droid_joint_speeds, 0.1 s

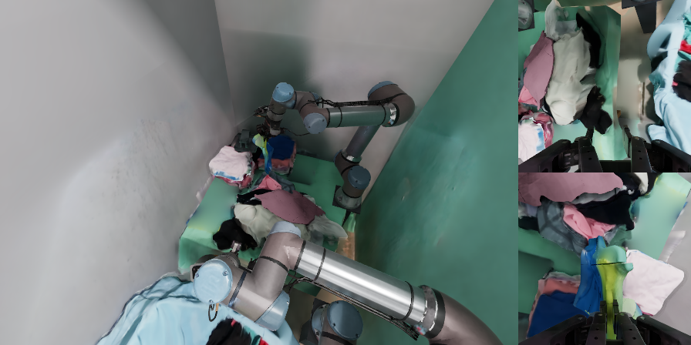R joints -60 -82 -95 -83 77 95, 511 -274 373, 27 -12 -96, 89 41 20, 9. L joints 87 -108 106 -99 -114 -5, 408 343 364, 16 -41 -90, 3 91 -41, 40. Camera 233 546 1101, 24 -61 -75, -93 -36 0

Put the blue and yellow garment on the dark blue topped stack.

[-0.45, 0.13, -0.17, -0.13, 0.02, -0.05, 1.00, 0.00, 0.00, 0.00, 0.00, 0.00, 0.00, 0.54]
